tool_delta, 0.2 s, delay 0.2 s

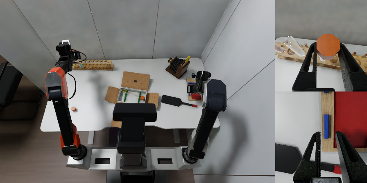R 364 916 503, 3 90 42, 100 0 -7, 19. L -446 783 732, -16 48 87, 99 2 17, 28. Camera 986, -1 88 48, 100 1 0

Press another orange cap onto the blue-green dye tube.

R500500500500500500501 L502495504500500500472
